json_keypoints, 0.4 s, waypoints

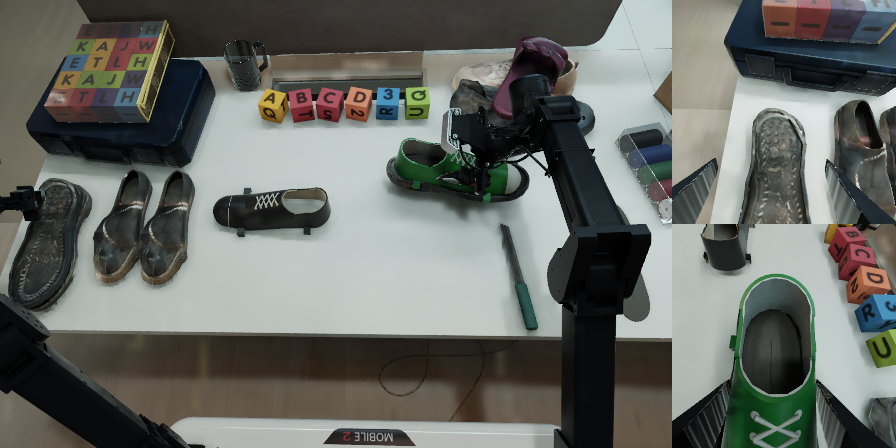R 534 -145 97, 16 72 -67, 99 -11 11, 68. L 429 647 142, 73 1 -68, 3 -100 2, 87. Camera -1 -4 853, 46 8 -88, 4 -100 -6
{"right": {"points": [515.0, -231.4, 177.7, 490.6, -140.0, 91.8, 577.1, -149.7, 101.6]}, "left": {"points": [341.0, 646.3, 223.7, 429.9, 593.3, 142.7, 427.2, 700.6, 140.6]}}

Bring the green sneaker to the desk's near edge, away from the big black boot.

{"right": {"points": [366.9, -173.0, 182.5, 373.2, -84.5, 98.3, 418.9, -94.4, 104.5]}, "left": {"points": [337.3, 567.2, 230.1, 404.9, 493.1, 145.1, 431.3, 597.6, 143.2]}}
